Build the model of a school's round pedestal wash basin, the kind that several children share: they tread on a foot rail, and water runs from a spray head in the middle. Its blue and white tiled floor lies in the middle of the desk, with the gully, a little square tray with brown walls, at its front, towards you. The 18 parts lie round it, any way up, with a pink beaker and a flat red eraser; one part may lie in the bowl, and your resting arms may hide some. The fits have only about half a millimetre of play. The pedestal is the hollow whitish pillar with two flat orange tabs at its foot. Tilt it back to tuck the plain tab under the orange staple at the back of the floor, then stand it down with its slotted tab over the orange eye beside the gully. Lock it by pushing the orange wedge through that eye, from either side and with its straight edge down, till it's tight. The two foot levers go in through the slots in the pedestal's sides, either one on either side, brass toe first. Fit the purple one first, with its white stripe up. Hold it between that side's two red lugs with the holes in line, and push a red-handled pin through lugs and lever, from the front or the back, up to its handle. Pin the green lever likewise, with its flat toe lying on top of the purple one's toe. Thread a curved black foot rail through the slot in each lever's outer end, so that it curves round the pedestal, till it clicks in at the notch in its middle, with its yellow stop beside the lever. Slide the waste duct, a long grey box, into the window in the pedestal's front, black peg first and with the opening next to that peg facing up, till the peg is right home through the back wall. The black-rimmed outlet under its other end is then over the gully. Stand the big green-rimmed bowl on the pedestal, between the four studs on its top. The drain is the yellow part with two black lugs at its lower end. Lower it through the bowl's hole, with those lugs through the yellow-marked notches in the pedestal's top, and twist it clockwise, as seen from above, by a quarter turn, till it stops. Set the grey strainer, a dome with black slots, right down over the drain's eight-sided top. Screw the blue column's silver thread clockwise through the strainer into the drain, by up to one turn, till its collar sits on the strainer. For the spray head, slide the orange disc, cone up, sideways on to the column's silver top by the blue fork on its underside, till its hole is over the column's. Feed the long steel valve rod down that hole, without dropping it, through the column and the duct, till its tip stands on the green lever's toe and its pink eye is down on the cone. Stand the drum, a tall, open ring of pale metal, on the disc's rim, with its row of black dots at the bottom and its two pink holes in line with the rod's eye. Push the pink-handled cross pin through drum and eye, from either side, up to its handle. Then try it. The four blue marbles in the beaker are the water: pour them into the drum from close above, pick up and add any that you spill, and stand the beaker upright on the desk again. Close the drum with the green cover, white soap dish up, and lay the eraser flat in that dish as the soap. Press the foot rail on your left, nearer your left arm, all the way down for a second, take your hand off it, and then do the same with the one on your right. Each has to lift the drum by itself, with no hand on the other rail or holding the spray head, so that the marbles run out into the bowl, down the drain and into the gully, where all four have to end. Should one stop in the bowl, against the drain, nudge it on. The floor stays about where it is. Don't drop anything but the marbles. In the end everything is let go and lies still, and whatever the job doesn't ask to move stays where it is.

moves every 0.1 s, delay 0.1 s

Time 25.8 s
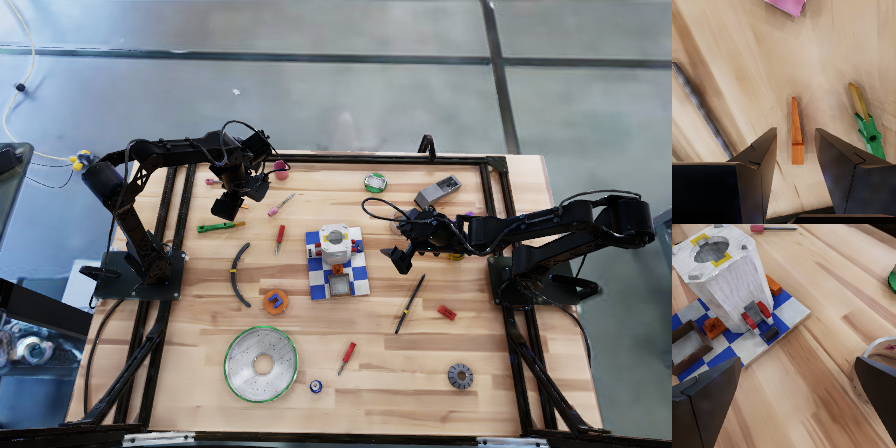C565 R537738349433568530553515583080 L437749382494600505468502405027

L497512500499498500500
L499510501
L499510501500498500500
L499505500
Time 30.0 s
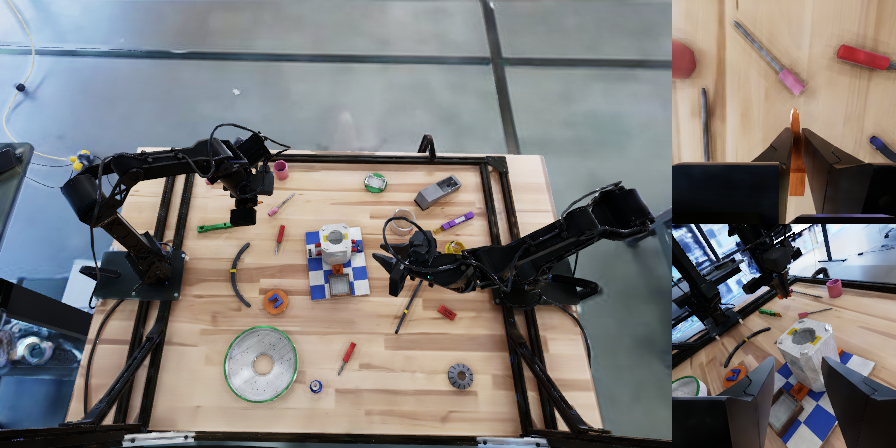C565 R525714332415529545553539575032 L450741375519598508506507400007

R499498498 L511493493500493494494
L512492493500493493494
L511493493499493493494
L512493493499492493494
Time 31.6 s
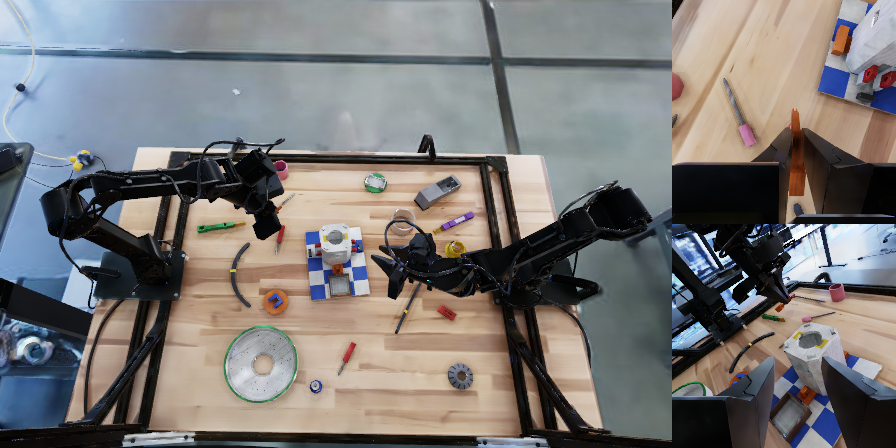C565 R525713331415528545553540575032 L466731364545588516541496409007

L512493492499492493494
L507496496500495496494
L507496495500496496494
L509495495500494494494
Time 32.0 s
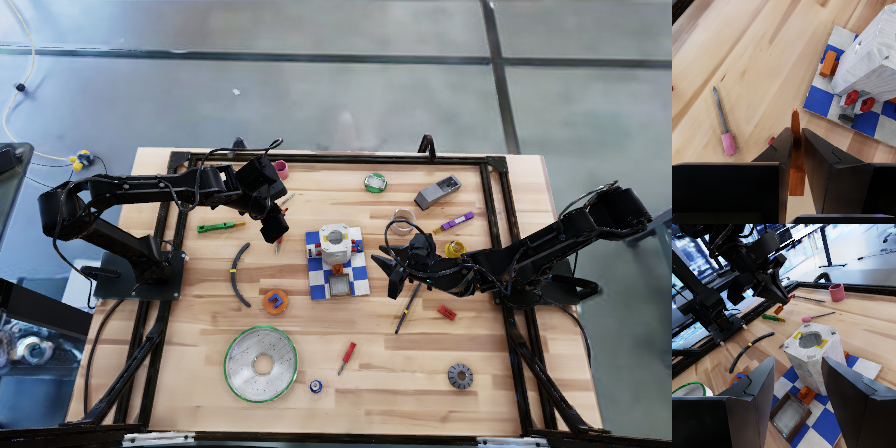C565 R525713331415528545553540575032 L470730362550585519548492412007

L512493493499492493494
L511494493499492493494
L511493494500492493494
L512494495500492493494
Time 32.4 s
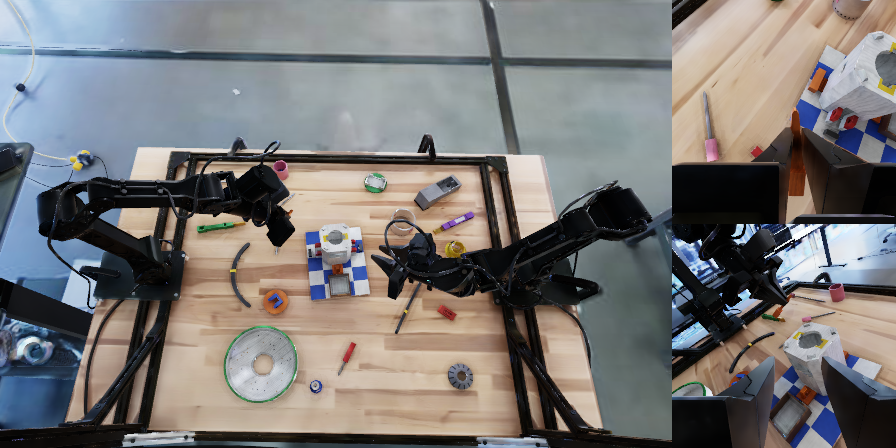C565 R525713331415528545553540575032 L474727359555580524556486418007

L512493495499492493494
L511494495499493494494
L511494495500492494494
L512494495500492493494
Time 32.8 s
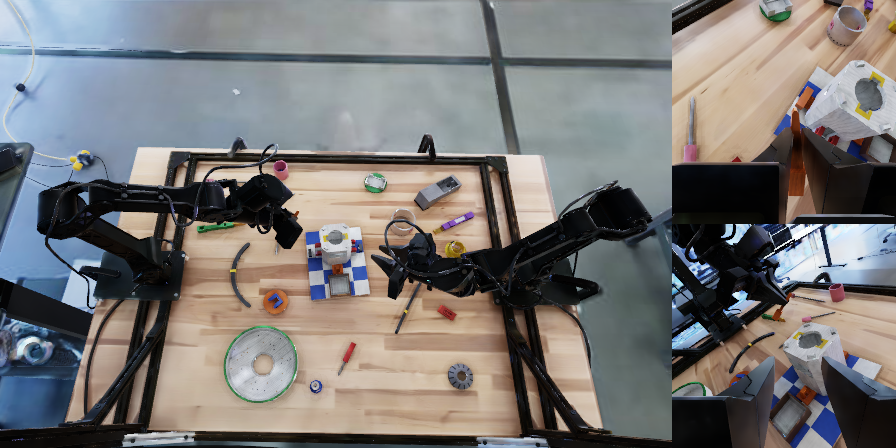C565 R525713331415528545553540575032 L479725357559575530563481425007

L513492495500491492494
L510494496500493494494
L509495496500492494494
L512493496500492493494
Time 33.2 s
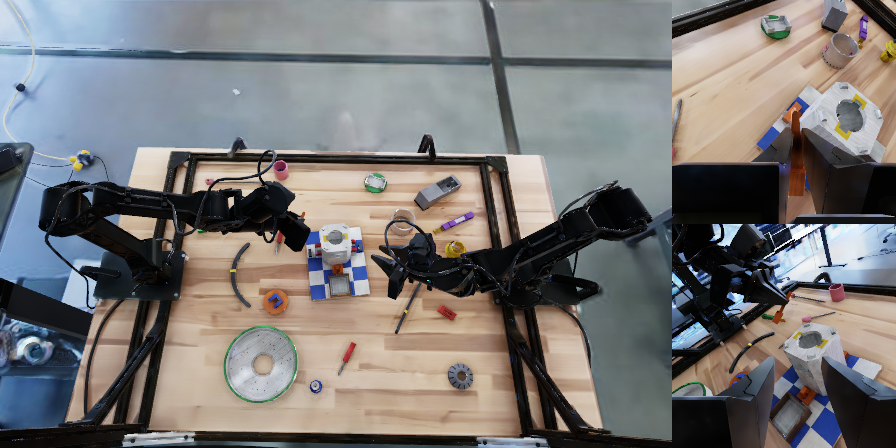C565 R525713331415527545553540575032 L483723355562570536568475432007

L513492496500491493494
L510494497500493494494
L510494496499493494494
L511493496499491493494
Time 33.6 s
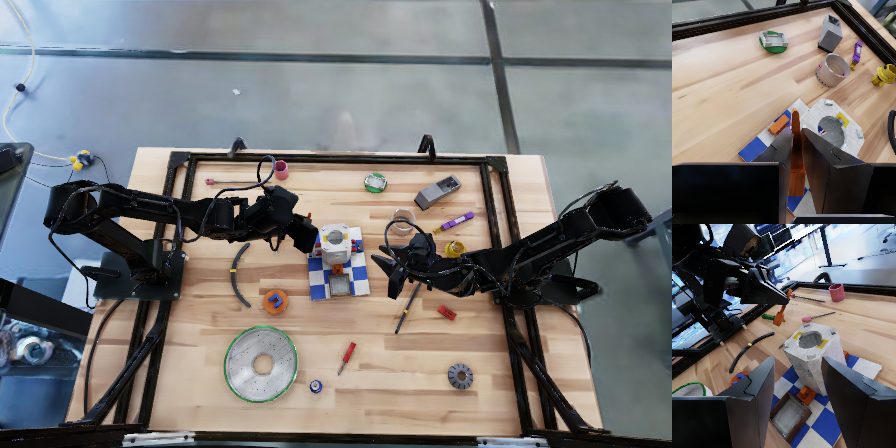C565 R525713331415528545553540575032 L488720354564564543573468439007

L513492496500490492494
L510494497500493494494
L510494497499493494494
L511493497500492493494
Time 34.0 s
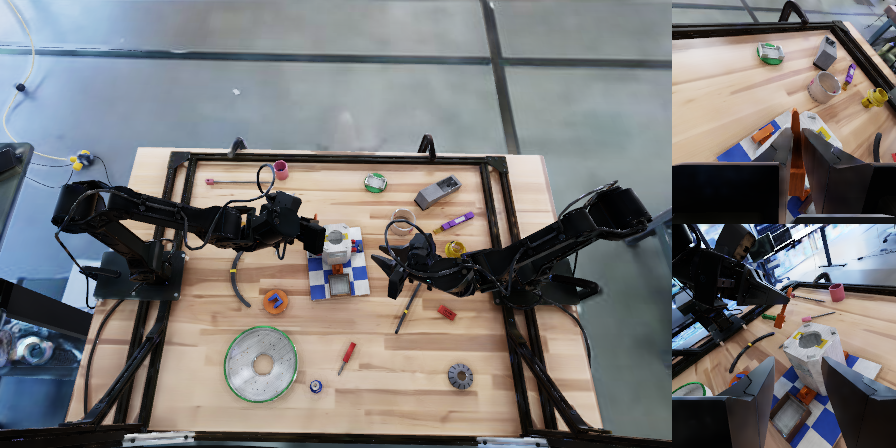C565 R525713331415528545553540575032 L492718352564559550576461448007

L513492496500491492494
L510494497500493494494
L510493496499493494494
L511493496499492493494
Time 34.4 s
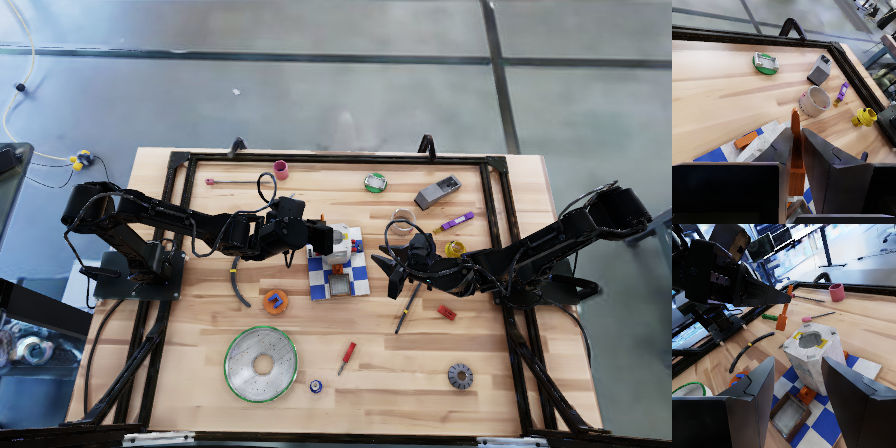C565 R525713331415528545553540575032 L496716351563553556578454457007

L512493495499491493494
L510495496499493494494
L510495497499494494494
L509496497500494495494
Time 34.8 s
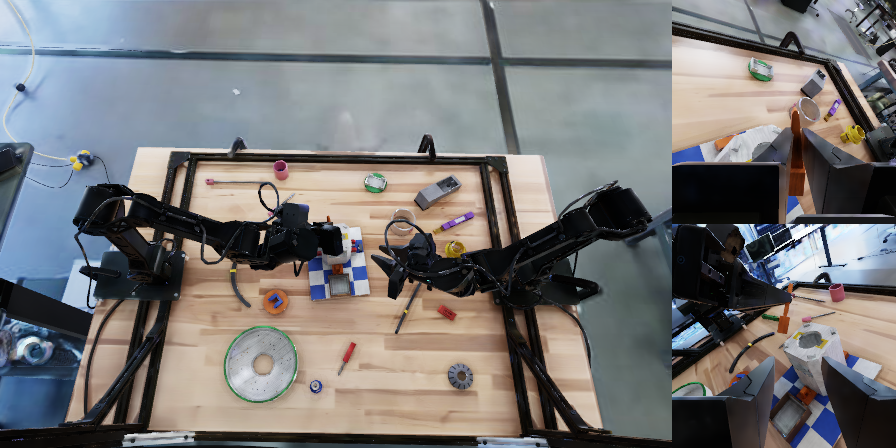C565 R525713331415527545553540575032 L500714349561549562577447465007

L509495496500494495494
L508495496500494494494
L506496498500496496494
L506496498500496497494
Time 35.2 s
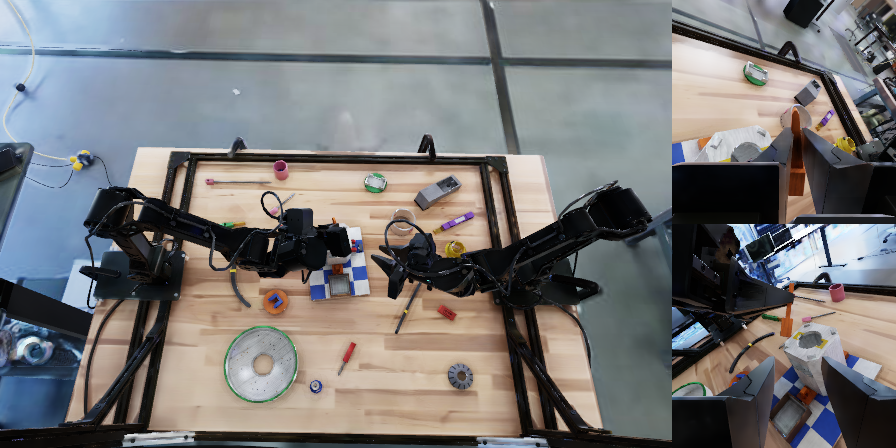C565 R525713331415527545553540575032 L504712347560545567576441471007

L506497498499496496494
L506498498499496496494
L506498498500497497494
L505497498500497497494
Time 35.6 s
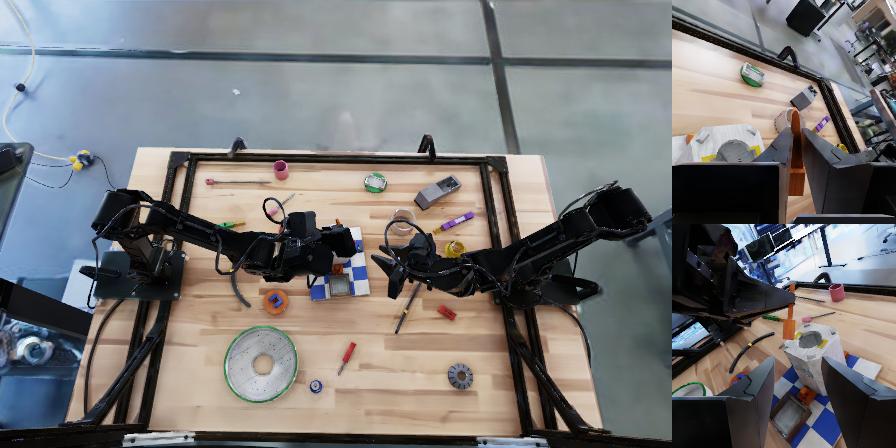C565 R525713331415527545553540575032 L506712347558543569575438476007

L503497498500498497494
L503498498500498498494
L504498498499498498494
L505498498500497498494
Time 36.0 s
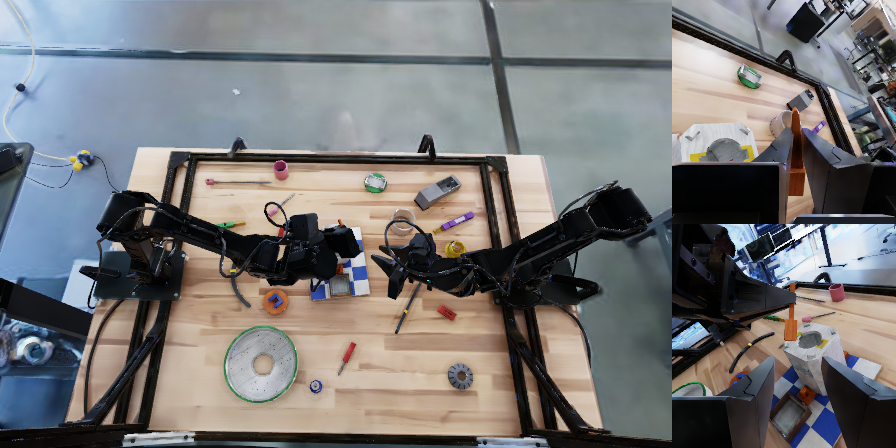C565 R525713331415528545553540575032 L507711346557541571574436478007

L504497499500497497494
L504498498500497497494
L503499498
L503498499499499498494
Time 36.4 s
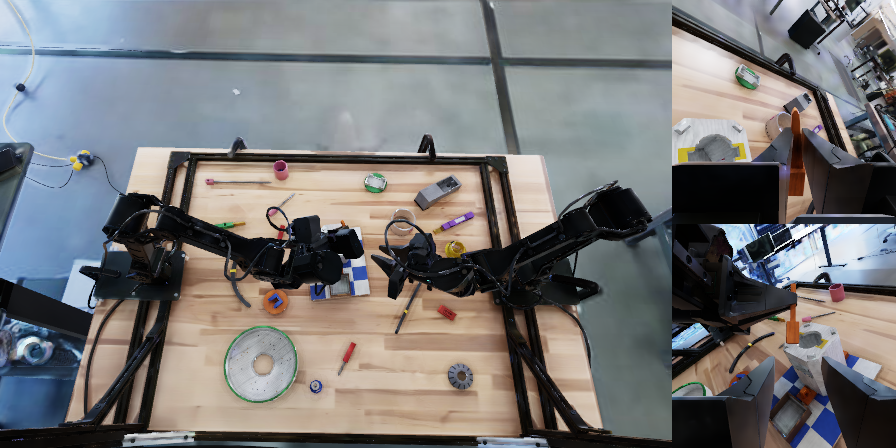C565 R525713331415528545553540575032 L509711345556539573572433481007

L504498498500498498494
L504498498500498497494
L504497499500498497494
L502499499
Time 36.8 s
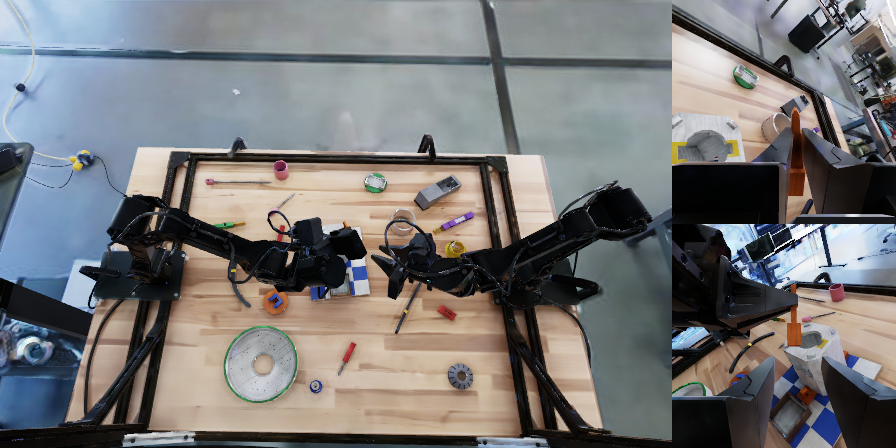C565 R525713331415528545553540575032 L510711345555538574570431483007

L501499500
hold
hold
R497501502
R495501503
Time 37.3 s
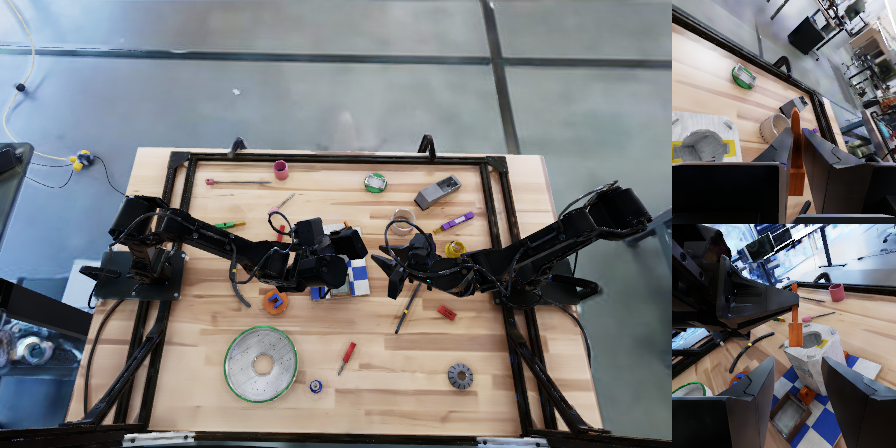C565 R525714331415528546553540575032 L510711345555538574570431483007

R492502504
R492503504
R491503504
R495502502
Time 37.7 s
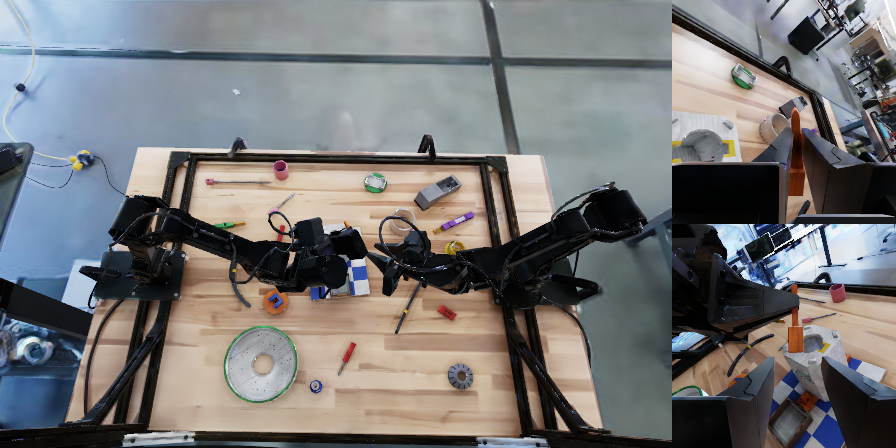C565 R522715333415528545553540575032 L510710345555538574570431483007

R495501502501501501500
R495501503
R494502503
R495501502
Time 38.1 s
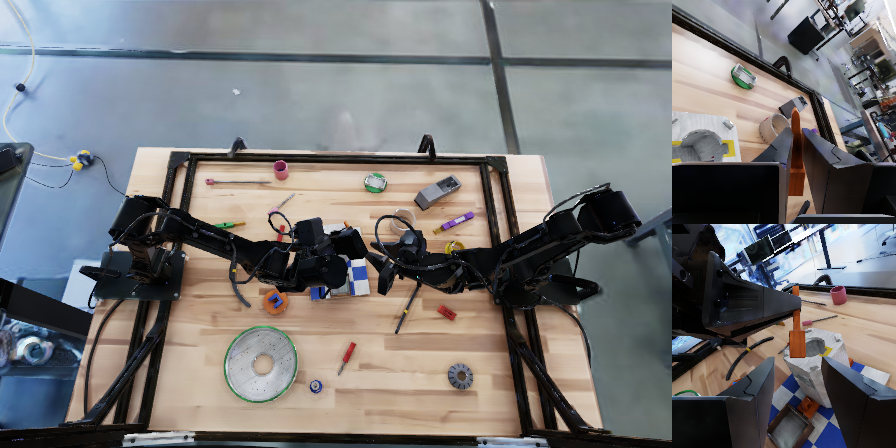C565 R520715334416526547554540575032 L510710345555538574570431483007

R496502502
R496502503
R496501502
R496501502
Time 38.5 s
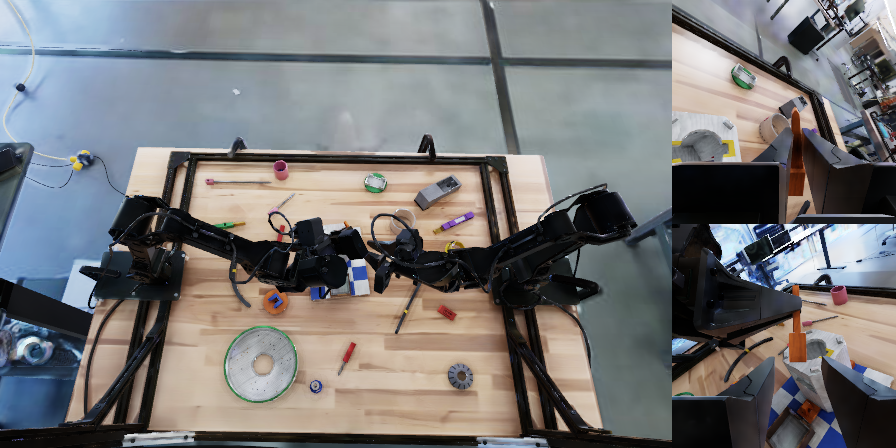C565 R518716335415527546553540575032 L510710345555538574570431483007

R496501502
R496501502
R496501502
R497502501
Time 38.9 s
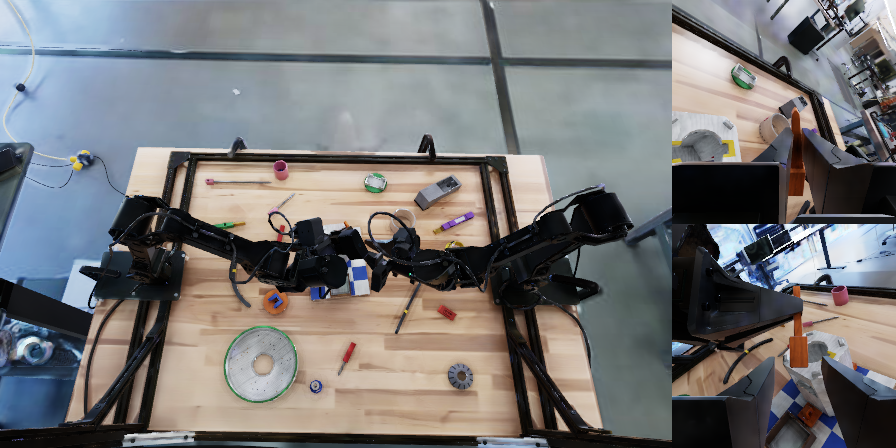C565 R517716336416527546553540575032 L510710345555538574570431483007

R497502501
R496501501
R496501502
R497501502
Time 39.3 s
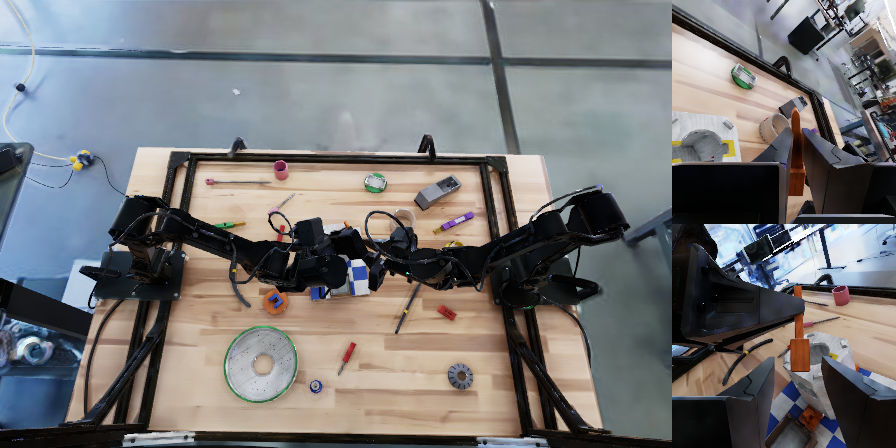C565 R515716336416527546553540575032 L510710345555538574570431483007

R496501502
R497501502
R499501501501500500468
R500500500501500500468
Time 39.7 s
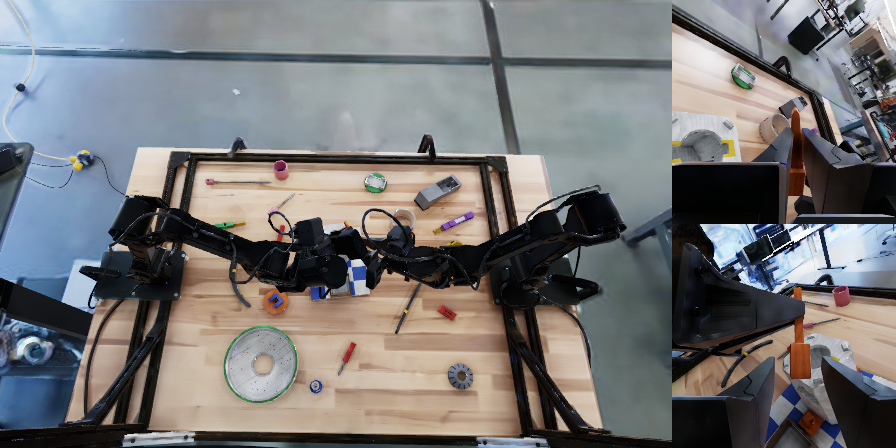C565 R514717337415526546553540575020 L510710345555538574570431483007

R500501500500500500480
R500501500500500500487
R500500500500500500487
R500501500500500500487
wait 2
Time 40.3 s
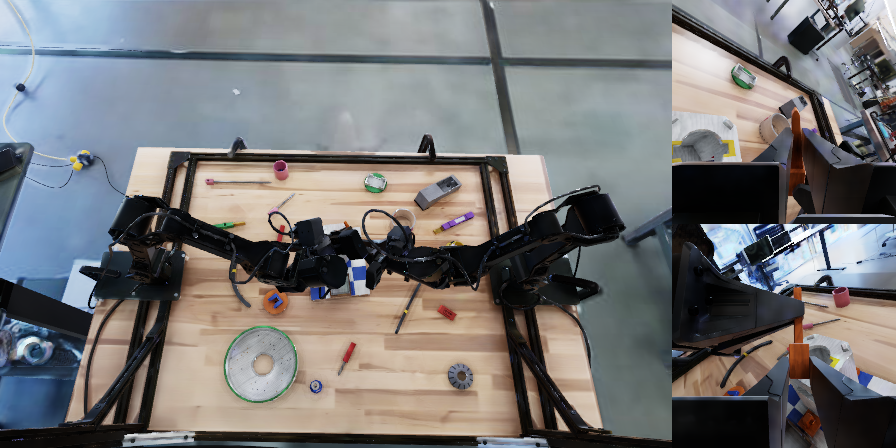C565 R514717337416526547554539575013 L510710345555538574570431483007

hold
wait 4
L500500499500500500514
L500500500500500500506
hold
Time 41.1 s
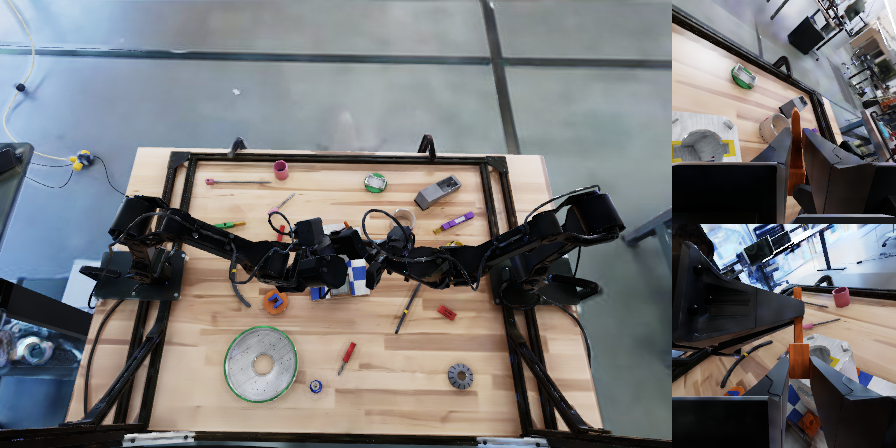C565 R514717337415526547553539575013 L510710345555538574570431483015

hold
hold
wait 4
L498499497
L496498494
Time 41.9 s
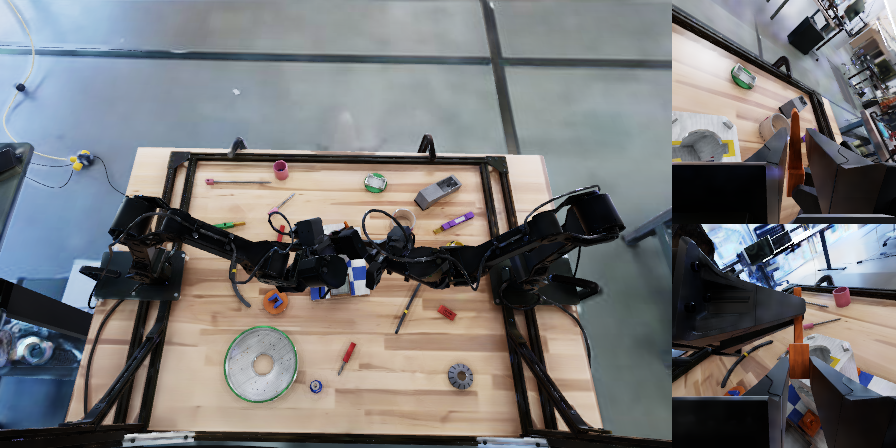C565 R514717337415526547553539575013 L510710344555538574570431483013

L493496491
L491494489
L491495489
L492496490
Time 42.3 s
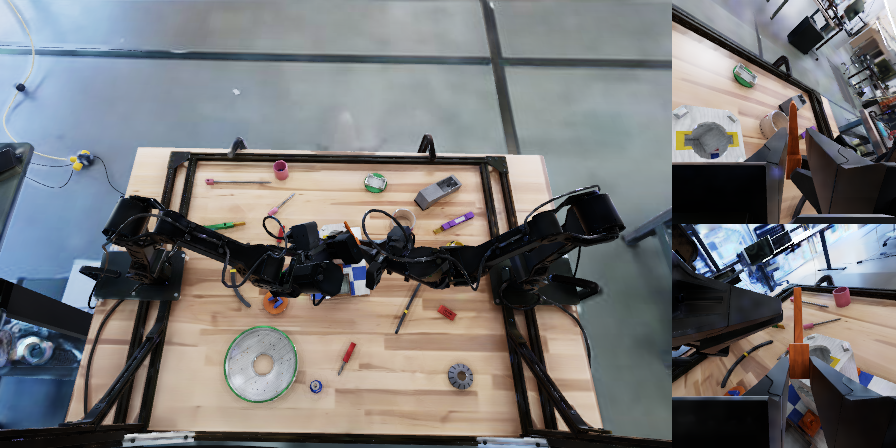C565 R514717337415526547553539575013 L507708340555538574570431483013

L494496491
L494496493
L496497495
L497497495
